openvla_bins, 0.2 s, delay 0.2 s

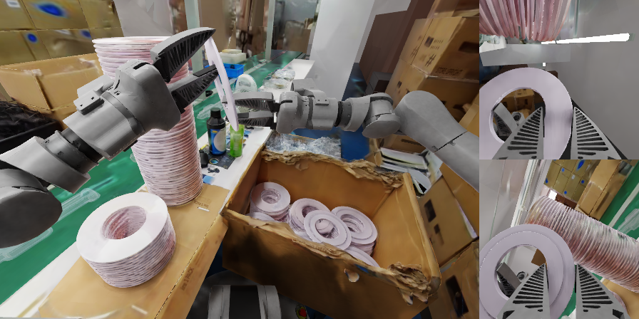R -23 -121 468, -99 -6 9, 5 46 88, 53. L -52 -188 339, 62 -69 37, -13 -55 -82, 53. Base. Camera 543, 2 -81 -59

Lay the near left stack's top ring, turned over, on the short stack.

128 128 128 128 128 128 161 128 128 128 128 128 128 86 128 128 128
